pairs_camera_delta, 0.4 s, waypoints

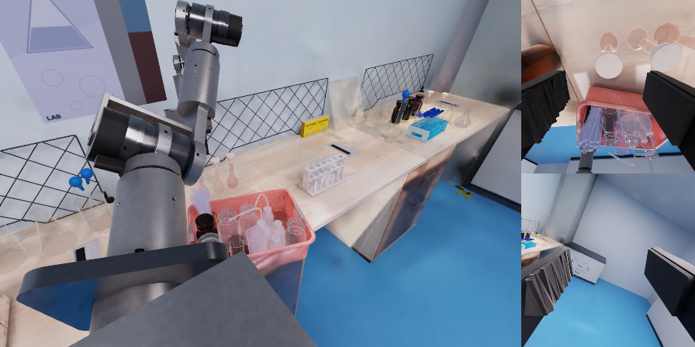R 452 147 -343, 78 -45 43, 50 4 -86, 72. L -233 -74 891, 9 91 40, 89 -25 37, 69. Base. Head 55 35. Camera 665, 0 -82 -57

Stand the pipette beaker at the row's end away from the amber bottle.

R: position x=+0 y=+0 z=+0 rotation rx=-0.1 ry=+0.0 rz=+0.1 | L: position x=+49 y=+122 z=-75 rotation rx=-20.0 ry=+14.5 rz=+0.5 | base forward=+0 left=+0 turn_left=+0.0 | head pan=-0.1 tilt=+0.0
